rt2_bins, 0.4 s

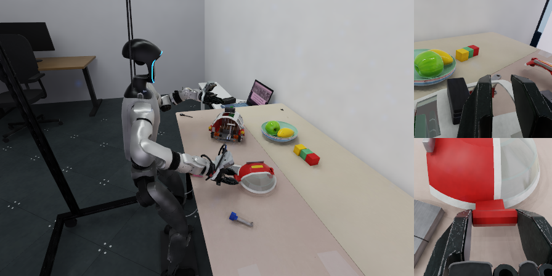R 306 -303 50, 87 -6 -49, -13 -99 -11, 36. L 366 95 190, 64 -77 -1, -75 -63 18, 17. Camera 69 -845 587, 20 83 -53, 97 -23 0

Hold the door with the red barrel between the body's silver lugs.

0 136 167 137 158 115 147 255 114 88 139 95 120 113 202
